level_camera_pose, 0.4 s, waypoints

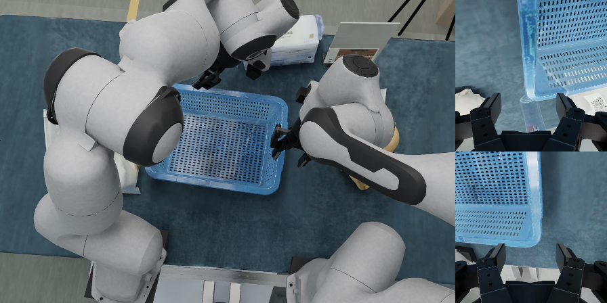R 147 1088 310, -29 92 -27, 94 23 -23, 55. L -68 1126 543, -61 79 -11, -15 -25 -96, 60. Camera 1288, 0 96 29, 100 0 0
R537772328471592473594523477055 L483781386439579489485475404060

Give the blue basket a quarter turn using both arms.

R537777331473592471596523484055 L483782386439579489486475404060
